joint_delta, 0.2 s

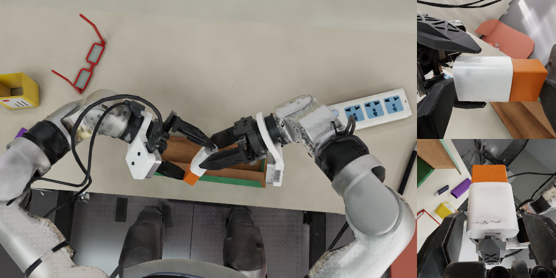R joints -110 -49 116 11 -67 -29 -71, 239 6 179, -41 84 -36, -67 -1 74, 52. L joints -81 66 -96 10 -51 -55 -52, 225 22 163, -26 -90 -36, -66 43 -61, 70. Camera 132 -12 852, 19 3 -98, 14 -99 0

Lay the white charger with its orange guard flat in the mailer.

R489480526581439480385499 L500500500500500501501488
